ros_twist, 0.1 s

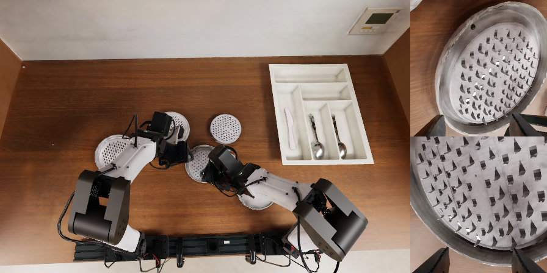R 225 16 38, 18 47 -86, -36 -79 -50, 41. L 283 87 64, 0 -52 -86, 3 -86 51, 42. Camera 35 45 931, 36 -3 -93, -3 -100 2

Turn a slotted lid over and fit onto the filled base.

right_twist: {linear: {x: -0.017, y: -0.012, z: 0.052}, angular: {x: -0.04, y: 0.04, z: 0.00}}
right_gripper: {position: 0.041}
left_twist: {linear: {x: 0.000, y: 0.000, z: 0.000}, angular: {x: 0.00, y: 0.00, z: 0.00}}
left_gripper: {position: 0.042}
